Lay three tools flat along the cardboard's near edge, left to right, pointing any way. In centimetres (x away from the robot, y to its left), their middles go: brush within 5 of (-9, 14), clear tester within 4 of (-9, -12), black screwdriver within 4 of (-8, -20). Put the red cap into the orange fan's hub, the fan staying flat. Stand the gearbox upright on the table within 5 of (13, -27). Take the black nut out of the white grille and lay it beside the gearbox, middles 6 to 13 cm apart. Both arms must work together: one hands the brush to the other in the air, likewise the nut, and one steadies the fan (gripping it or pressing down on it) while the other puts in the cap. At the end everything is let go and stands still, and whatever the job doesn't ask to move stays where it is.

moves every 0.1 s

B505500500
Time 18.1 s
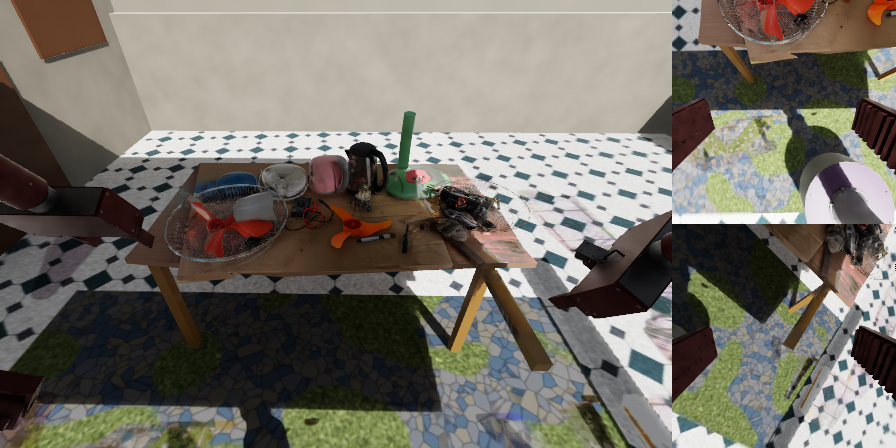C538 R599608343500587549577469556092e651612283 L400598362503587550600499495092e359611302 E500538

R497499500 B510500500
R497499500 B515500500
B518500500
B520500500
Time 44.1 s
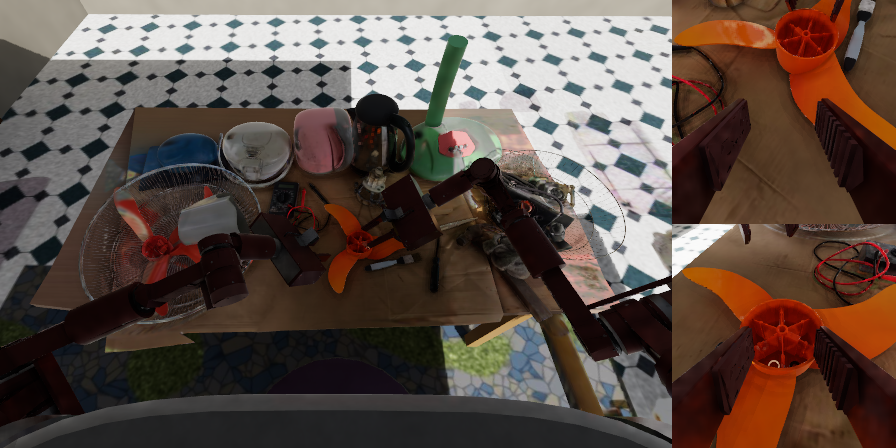C558 R515679347423560480475500597040e608638278 L485675336554574540559501419040e369638261 E500558

L456517488515494478491
L465514489511495484492
L475511490508497489495
L488506495504499494500
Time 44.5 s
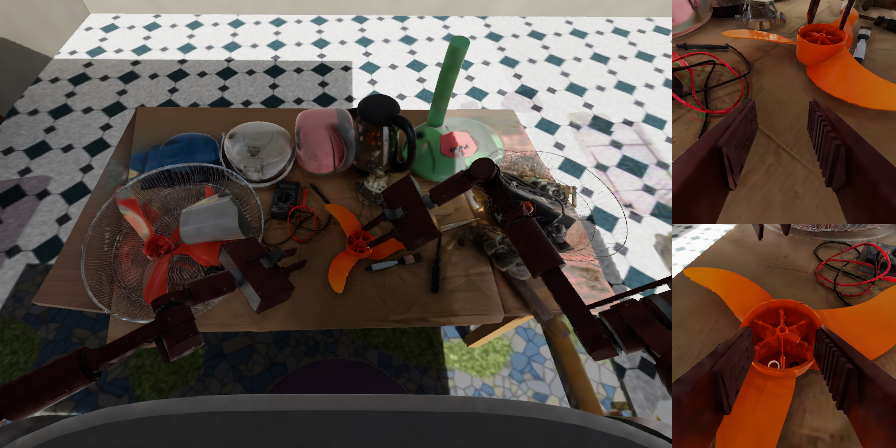C558 R515679347423560480475500597040e608638278 L473679333565554554564500423032e353638234 E500558

L495505497
hold
hold
hold
L502487501500500501500
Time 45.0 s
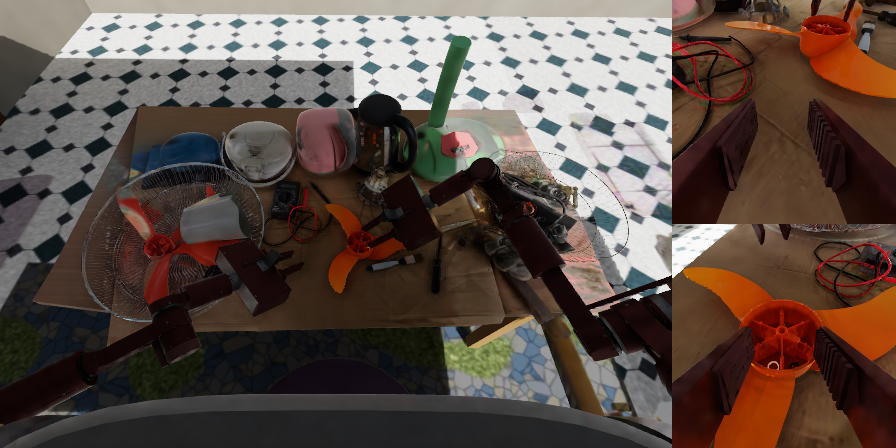C559 R515679347423560480475500597040e608638278 L472680332565554554564500423032e353638234 E500558

L503474502
L520469507495502508508
L537471512490503514508
L550479519488505517514
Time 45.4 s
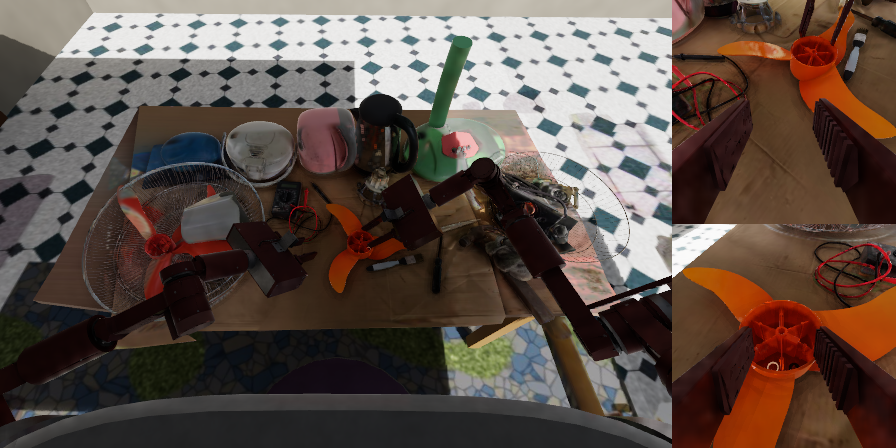C559 R515679347423560480475500597040e608638278 L482669335558568545561500421043e364638254 E500558

L555492520486506520511
L557494521486506520514
L557494520487505519511
L545495515490504515509
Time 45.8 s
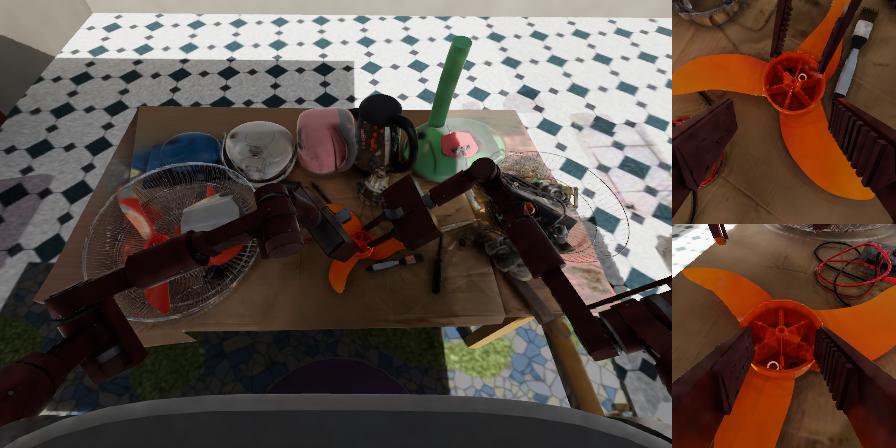C559 R516679347423560480475500597040e608638278 L504669343538589525556500417062e395630287 E500558

L533495510493503511506
L516497505497502505500
L506497501
hold
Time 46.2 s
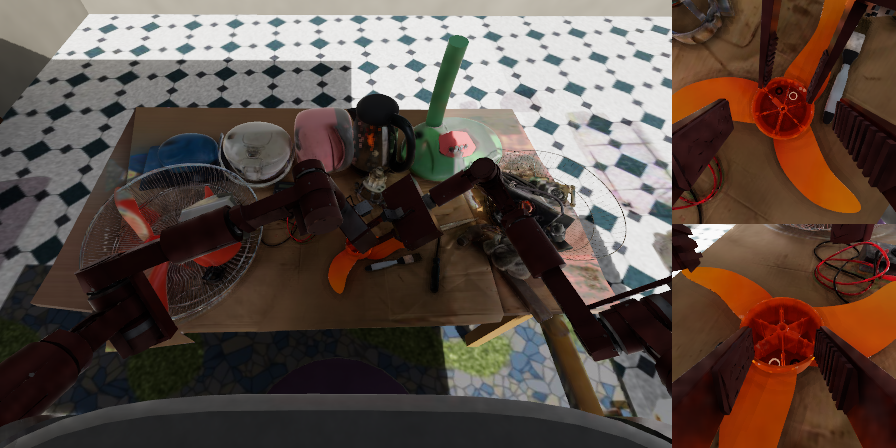C559 R515679347423560480475500597040e608638278 L510668345532593521553501415066e406624295 E500558

hold
hold
R508495491500504500500 L494489498499499501500
R516490483500509501500 L487477496498499502500
R532497467500516501500 L466483490497498504500
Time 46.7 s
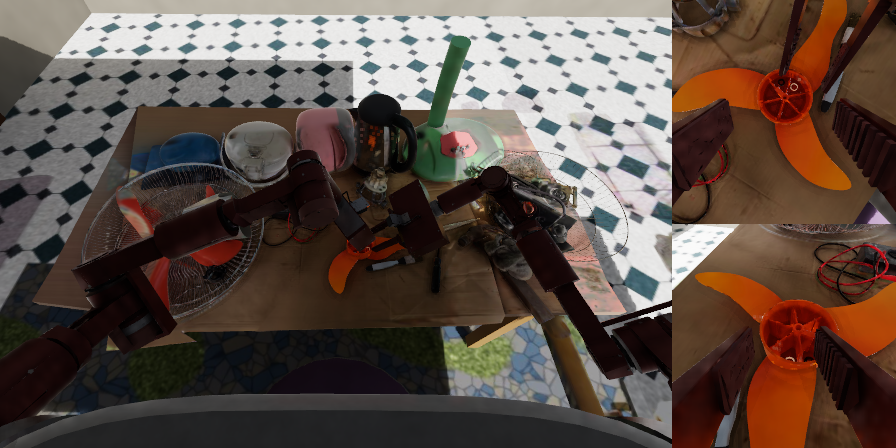C559 R519677342421559488484499599040e615641267 L505663343529594519554500416066e404623295 E500558

R543504455500522501500 L447495484496497506500
R548509448499524501500 L439501481495496507500
R547508449499524501500 L440500480495496507500
R538507458500518501500 L439501481495496507500
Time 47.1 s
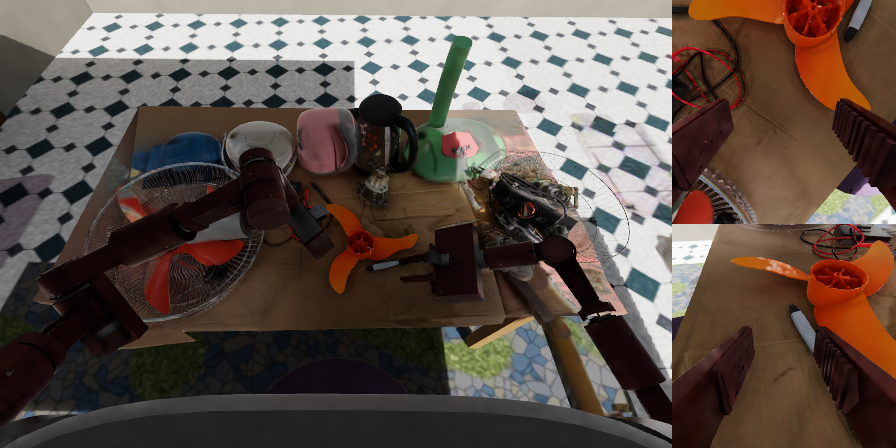C559 R537679322420558514518500598040e633644230 L481662335519597514558500419066e390625293 E500558

R528506468500513500500 L439501481495496507500
R514503484499507500500 L439501480495496507500
R504502494 L440501480494497507500
L453501485495497505500
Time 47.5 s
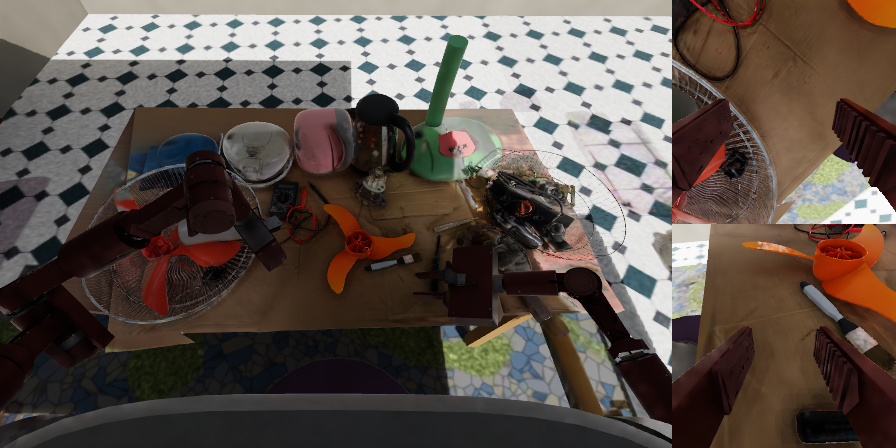C559 R543680316421558521525500597040e638641216 L456662327508599507563500422066e376625288 E500558

L465500489497498503500
L482500494
L494501499
hold
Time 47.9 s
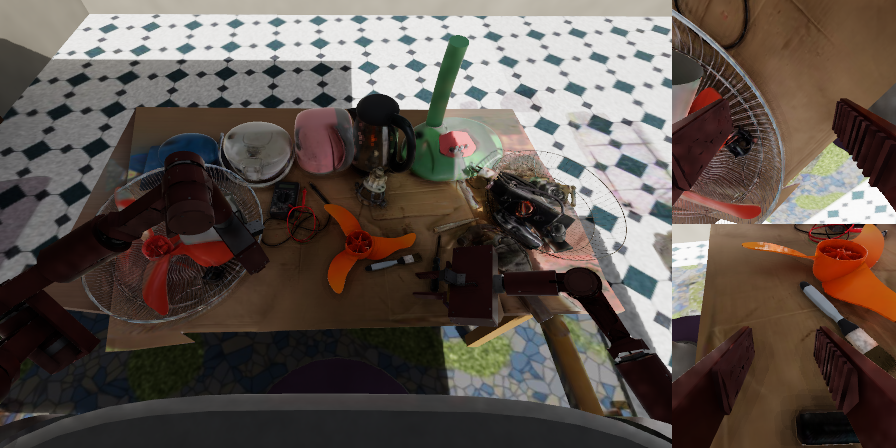C559 R543680316421558521526500597040e638641217 L449662325506600505564500423066e372625285 E500558

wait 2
R500488505498503498500
R501476510496505496500
R502483527491511491505
R503496541485518485505
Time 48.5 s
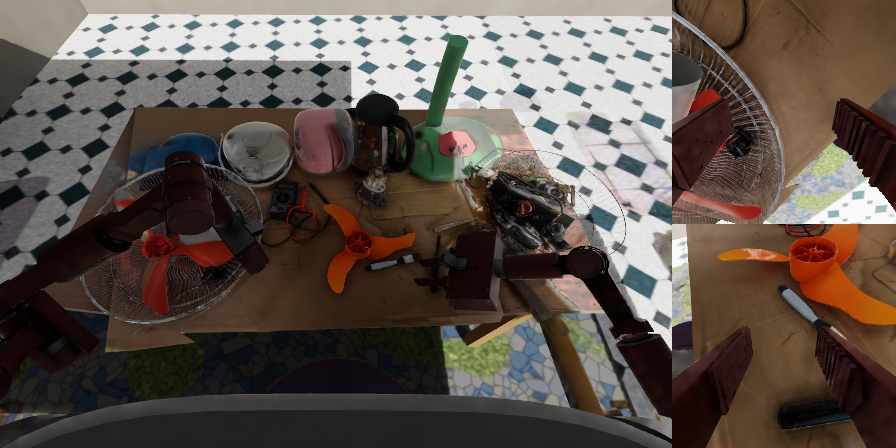C559 R544675324431569524540509591043e637642227 L449662325506600505564500423066e371625285 E500558

R502499545484520483507
R501498545484521483506
R501497544484521483507
R500497544484520483505
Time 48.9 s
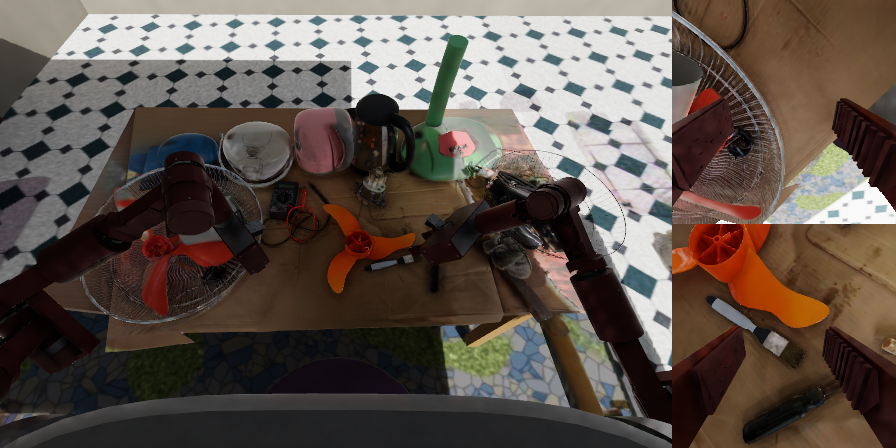C559 R546676342459589522571516569053e624643256 L449662325506600505564500423066e371625285 E500558

R500497543483520483507
R499496543483520484506
R499497543483520484507
R500497543482521483505
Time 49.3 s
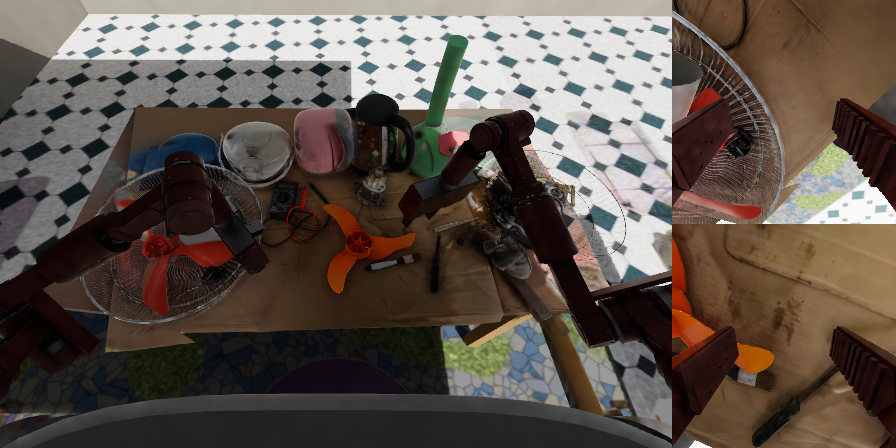C559 R548676360487599505592510539063e604633285 L449662325506600505564500423066e371625285 E500558

R500504542483520484507
R500511542484519485505
R499520526490511491500
R497523511497504496500e474490507
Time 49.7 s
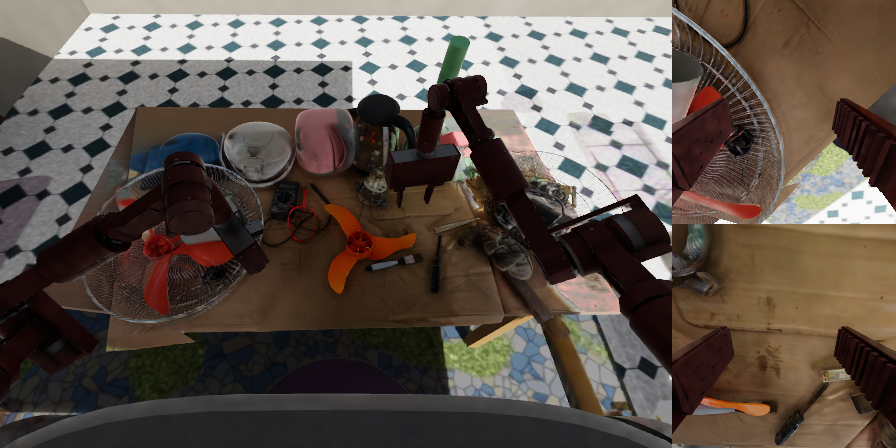C558 R548681374503599488599499516069e587617303 L449662325506600505564500423066e371625285 E500558

R499516501e486501498
R498504499
hold
hold
hold
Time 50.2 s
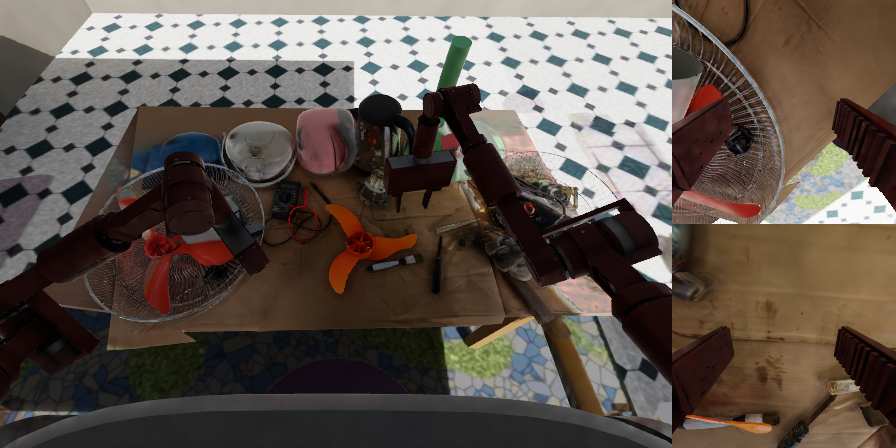C558 R548685374504599487599498515069e584618302 L449662325506600505564500423066e371625285 E500558

R500500500500500500523
R500500500500500500523
R500500500500500500507
hold
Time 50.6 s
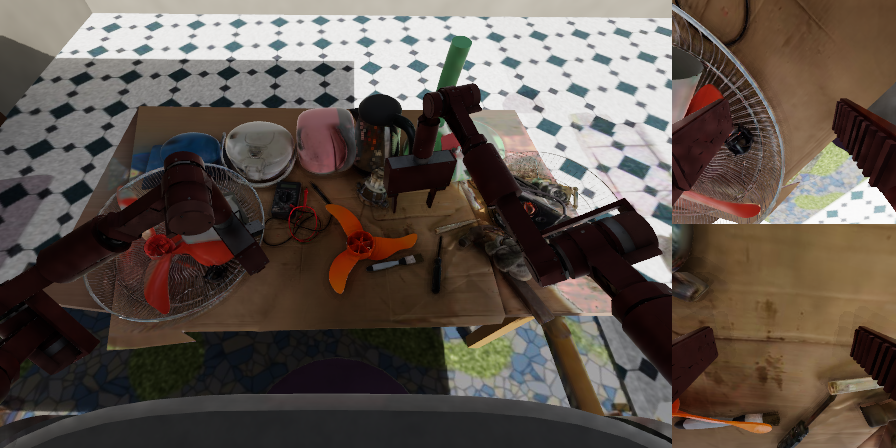C558 R548685374504599487599498515091e584618302 L449662325506600505564500423066e371625285 E500558

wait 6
R498489499
R496478499500501500500
R477480494504508501495
R459485489507514501495
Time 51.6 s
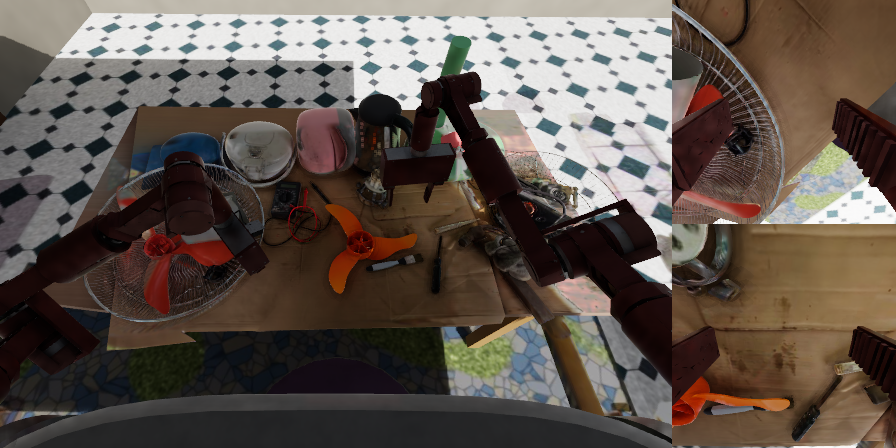C558 R542677373502600491600498507089e582618301 L449662325506600505564500423066e371625285 E500558

R451494485507515501493e471516482
R450499485507515501494e467515480
R460501487505512501495
R472500491503508500500
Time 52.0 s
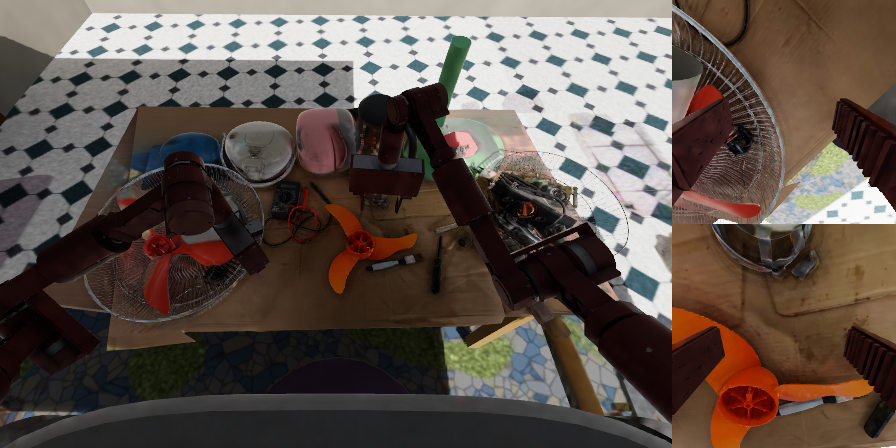C558 R523676367500600499599499487082e572624295 L449662325506600505564500423066e371625285 E500558

R486500496502504500500
R496500499
hold
hold
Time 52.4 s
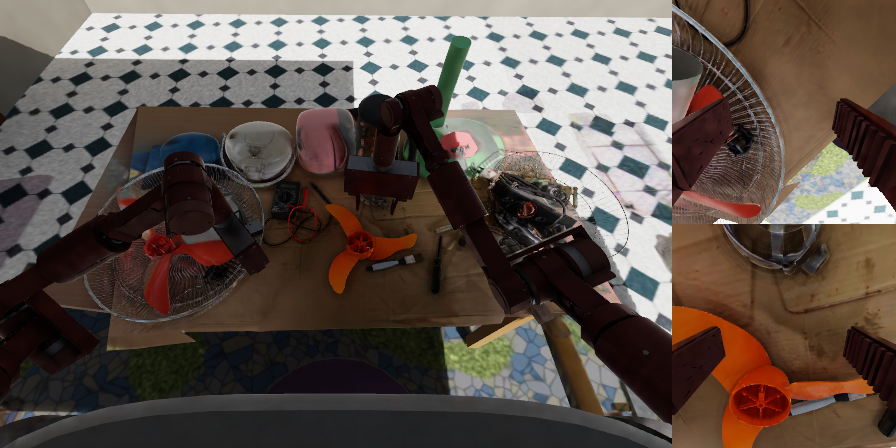C558 R521676367500600500599500485081e571625294 L449662325506600505564500423066e371626285 E500558

hold
R504500495502492502495 L506498496502507496495
R508500490503484504495 L511496492504514491495
R512502485505476505491 L514496487505522486489
R516502483507470507492 L517495485506528483490
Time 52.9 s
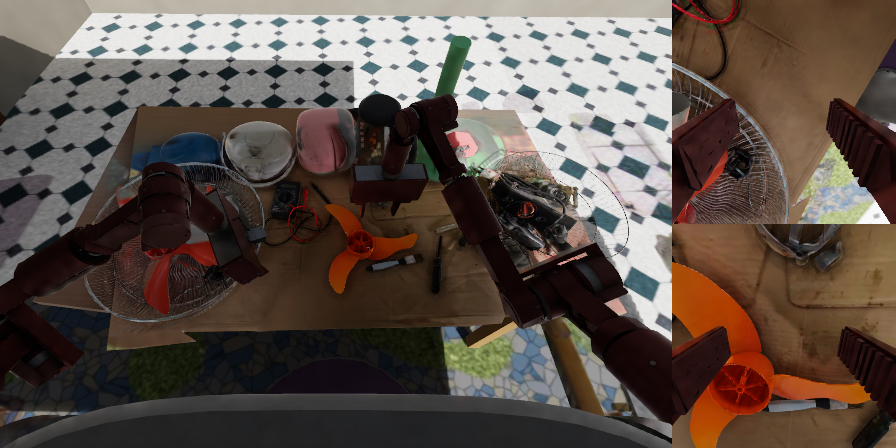C558 R523676362492600506599507514072e579631289 L455661322524597507540497409056e365627279 E500558

R517502482507469508490 L518495484506528482487
R516501482507469507492 L519495484506528482490e482509471
R515501483507469507491 L514496486505522486491e490509477
R515501484507468508493 L511497489503516489493
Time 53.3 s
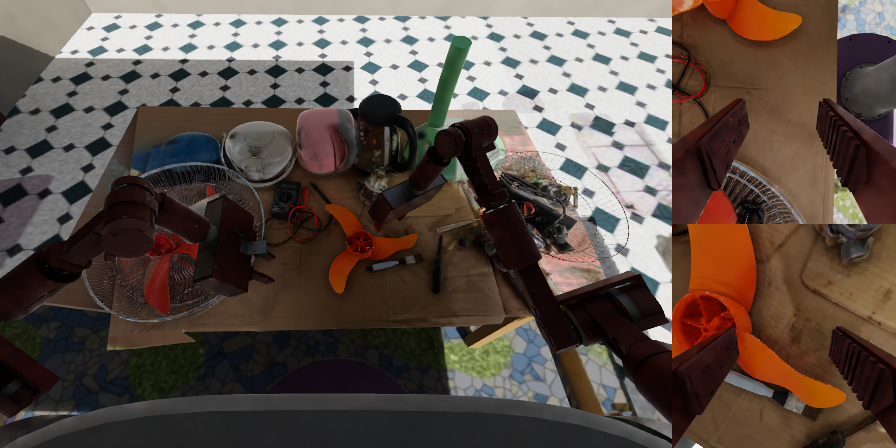C558 R529676355478597509579513560061e595638281 L462658316547588501503500400043e358629270 E500558

R515500484507468508491 L505499495501508495500
R515500483506469507492
R515501483506469507490
R515501483507469508493 Le505505496
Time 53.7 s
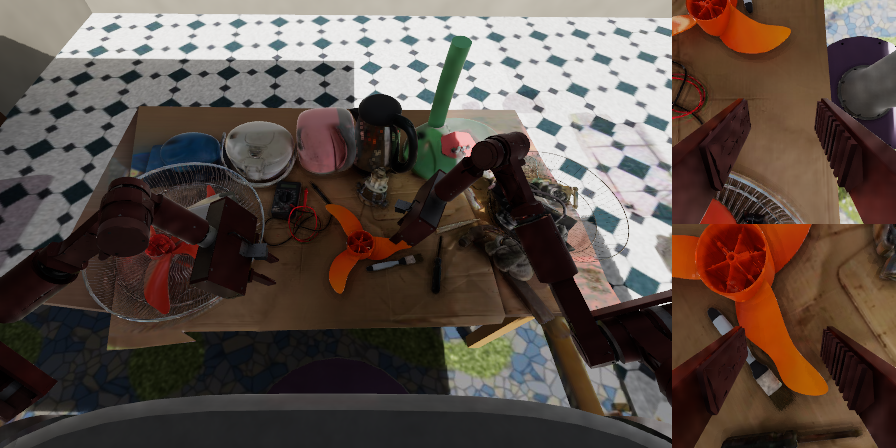C558 R535676347464593503539512591049e609639275 L463658315550587500499500400042e357630268 E500558

R516500483507469508491 Le506506496
R516500482507469507492
R516500482507469507490
R517501481506469508492
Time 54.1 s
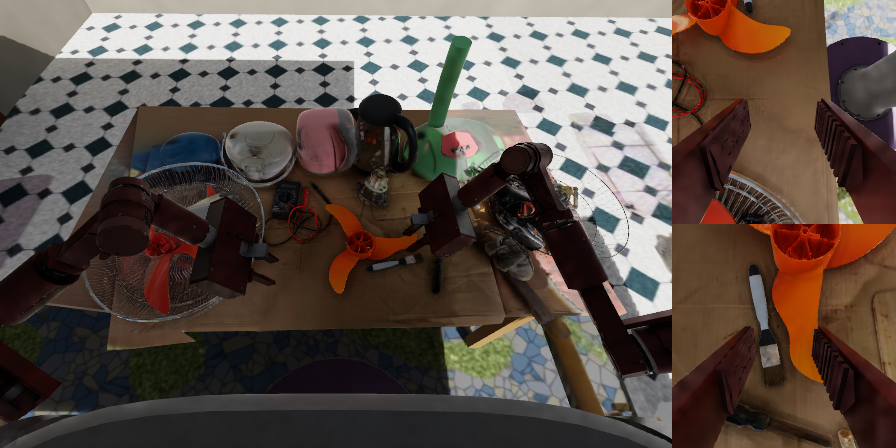C559 R541675340453588494491502600037e619639271 L463658315550587500499500400042e358631268 E500558

R512513487504480505494
R507524493502490502500
R503517496501496501500 Le505505496
R501504499 Le505505496
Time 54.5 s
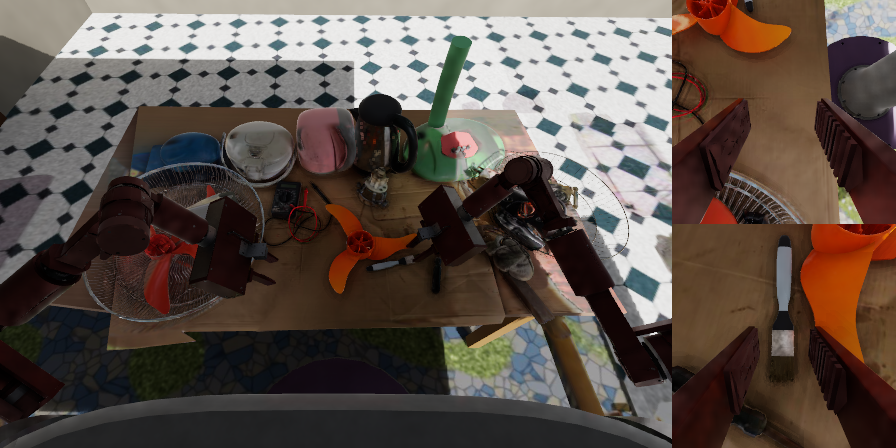C558 R544682337452587489476499597033e622639268 L463658315550587500499500400042e359632267 E500558

hold
hold
hold
R499510498499501500500
R498520497
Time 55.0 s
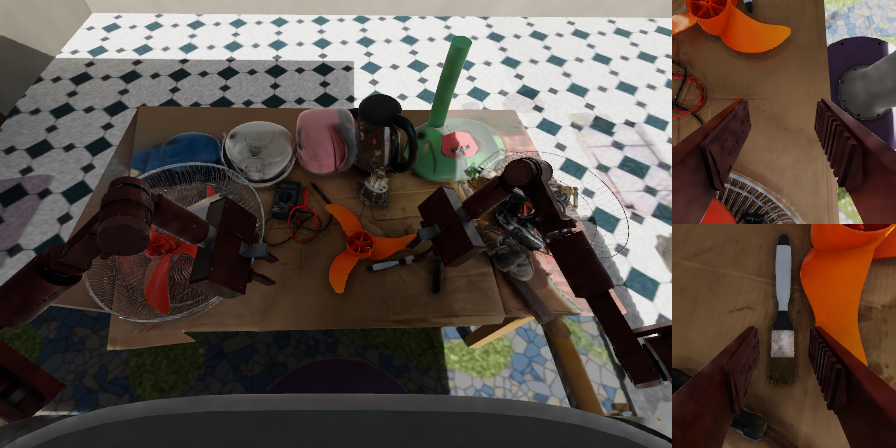C558 R544684337451587489477500597033e622640268 L463658315550587500499500400042e359632267 E500558

R498521498
R499517499
R500509499500501500474
R500502499500501500474
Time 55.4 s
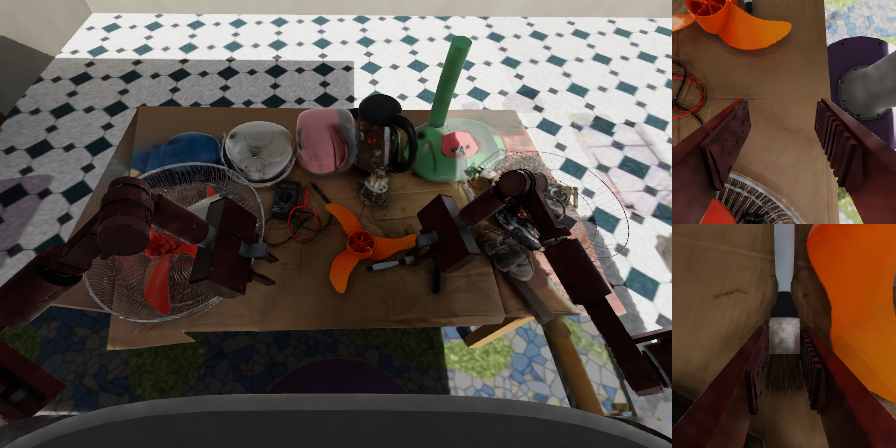C559 R544690337452587489478500598020e622641266 L463658315550587500499500400042e359632267 E500558

R500500500500500500487
R500500500500500500487
R500500500500500500487
hold
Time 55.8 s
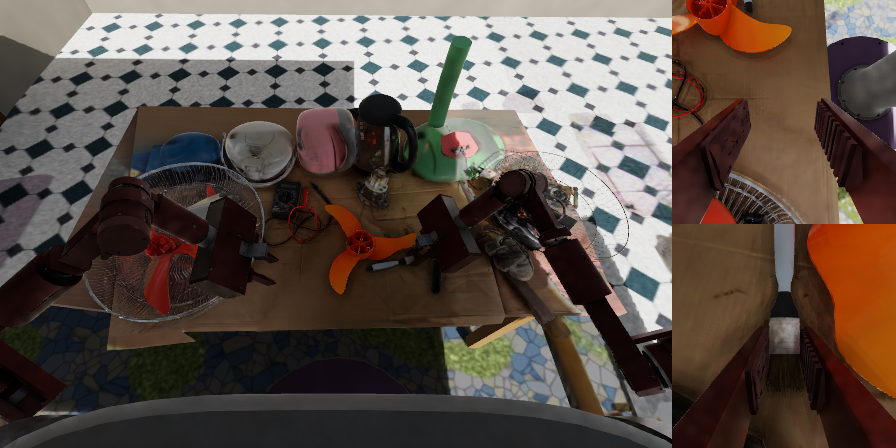C559 R544690337452587489478500598020e622641266 L463658315550587500499500400042e359632267 E500558

hold
R499484500
R498469499
R485456493500502500490
